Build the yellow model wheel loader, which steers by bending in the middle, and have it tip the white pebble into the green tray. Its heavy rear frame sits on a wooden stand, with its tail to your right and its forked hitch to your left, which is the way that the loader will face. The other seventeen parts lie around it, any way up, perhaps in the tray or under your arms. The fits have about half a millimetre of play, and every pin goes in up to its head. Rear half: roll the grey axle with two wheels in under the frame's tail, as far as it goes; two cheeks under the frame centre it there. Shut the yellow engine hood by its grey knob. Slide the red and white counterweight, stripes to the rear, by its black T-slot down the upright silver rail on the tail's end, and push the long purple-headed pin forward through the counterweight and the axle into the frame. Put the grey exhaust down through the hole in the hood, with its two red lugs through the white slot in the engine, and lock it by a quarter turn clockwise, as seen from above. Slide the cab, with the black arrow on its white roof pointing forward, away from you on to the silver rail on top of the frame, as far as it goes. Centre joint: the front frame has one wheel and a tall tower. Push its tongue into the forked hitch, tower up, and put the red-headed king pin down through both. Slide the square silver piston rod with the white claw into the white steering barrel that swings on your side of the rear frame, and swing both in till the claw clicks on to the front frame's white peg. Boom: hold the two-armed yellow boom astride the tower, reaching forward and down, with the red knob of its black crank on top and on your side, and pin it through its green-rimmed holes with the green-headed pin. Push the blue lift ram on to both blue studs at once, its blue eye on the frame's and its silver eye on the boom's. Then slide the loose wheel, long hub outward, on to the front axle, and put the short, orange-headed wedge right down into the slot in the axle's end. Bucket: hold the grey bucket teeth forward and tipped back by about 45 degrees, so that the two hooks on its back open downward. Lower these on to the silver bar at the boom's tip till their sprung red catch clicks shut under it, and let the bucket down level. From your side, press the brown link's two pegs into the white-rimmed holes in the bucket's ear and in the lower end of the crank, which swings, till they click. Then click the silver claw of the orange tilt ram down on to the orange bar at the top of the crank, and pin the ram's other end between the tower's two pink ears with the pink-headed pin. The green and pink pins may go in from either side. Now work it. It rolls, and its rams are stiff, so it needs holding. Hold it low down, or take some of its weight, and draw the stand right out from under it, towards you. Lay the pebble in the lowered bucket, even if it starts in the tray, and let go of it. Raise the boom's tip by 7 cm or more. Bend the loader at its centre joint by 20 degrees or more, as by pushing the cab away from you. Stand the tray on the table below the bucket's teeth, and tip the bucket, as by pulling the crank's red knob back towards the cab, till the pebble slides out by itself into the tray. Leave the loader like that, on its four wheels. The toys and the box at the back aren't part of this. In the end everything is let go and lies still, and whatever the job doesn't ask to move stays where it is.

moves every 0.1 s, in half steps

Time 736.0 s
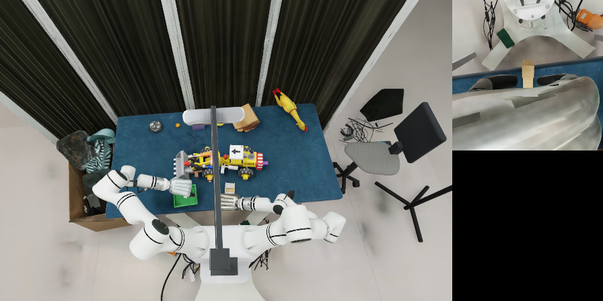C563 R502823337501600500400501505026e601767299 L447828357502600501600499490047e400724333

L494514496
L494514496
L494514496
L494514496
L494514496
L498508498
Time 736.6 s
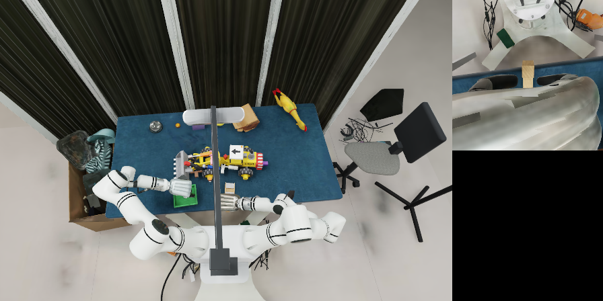C563 R502823337501600500400501505026e601767299 L447829356501600501600500491047e400724333

L498506498
L498504500
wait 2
L500508500
L500514500
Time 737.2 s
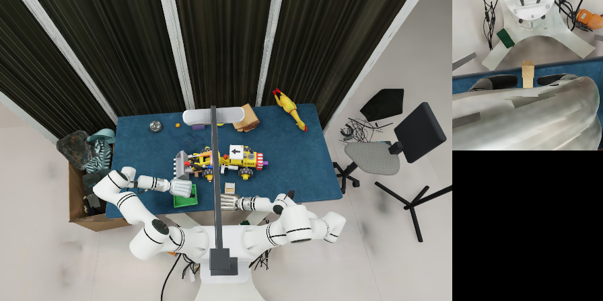C563 R502823337501600500400501505026e601767299 L447831356500600501600500491047e400725333

L498516500
L498516500
L500516500
L500516500
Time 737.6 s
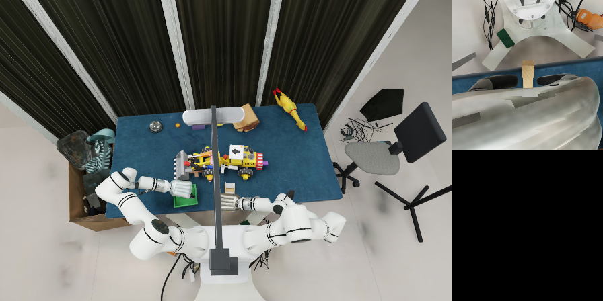C563 R502823337501600500400501505026e601767299 L447834356500600501600500492047e400728333

L500516500
L500510498
L500510498
L498514500
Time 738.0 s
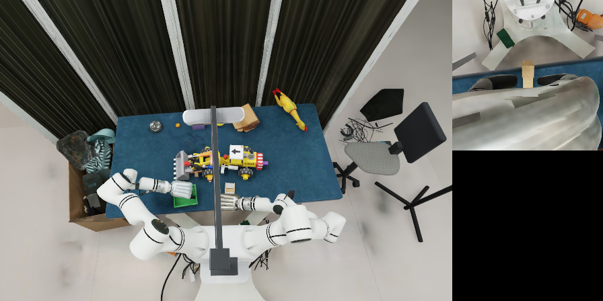C563 R502823337501600500400501505026e601767299 L447836356500600501600500492046e401731333

L498510500
hold
hold
hold
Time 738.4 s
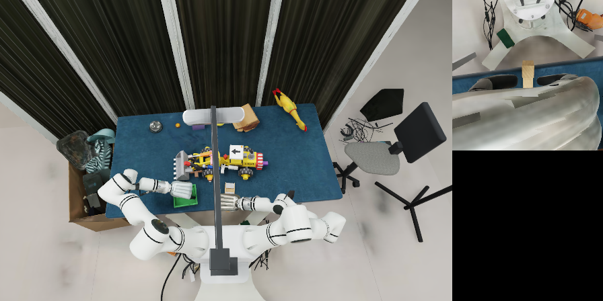C563 R502823337501600500400501505026e601767299 L446837356500600501600500492046e401732333

L500500500500500500460
L500500500500500500460
L500500500500500500488
L500500500500500500488
L500500500500500500488
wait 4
L497462508498492498490
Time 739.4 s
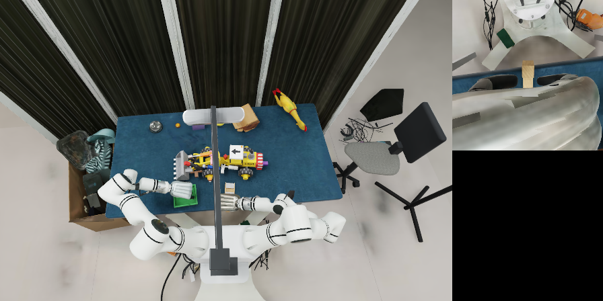C563 R502823337501600500400501505026e601767299 L447836356501600500600499493017e401730333

L493424513494486496490
L486430527493474491490
L483452531491468489490
L482466527489466489490
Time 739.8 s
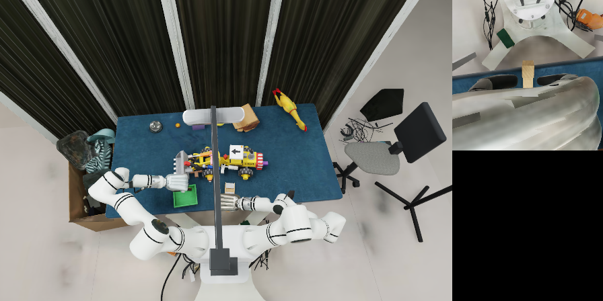C563 R502823337501600500400501505026e601767299 L444824360507600494599493512017e397722331

L483470531491466487490
L483476531489464487490
L483478531489464487490
L483480531491466489490
